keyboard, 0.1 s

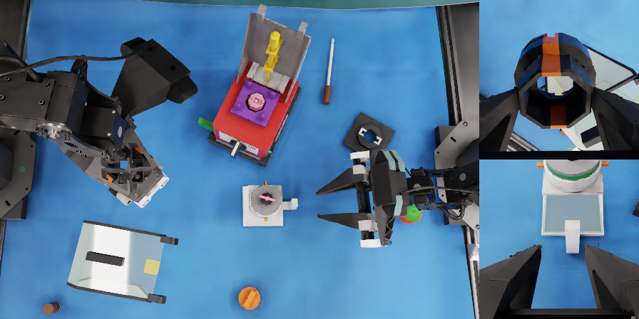R 151 709 84, -85 52 -4, -3 4 100, 33. L -147 540 117, -3 100 -1, 75 2 -66, 52. Camera 790, 1 97 22, 100 -1 0

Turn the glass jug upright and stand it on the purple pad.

R> d1 f1 w1 L> d7 f1 s1 q1 x40
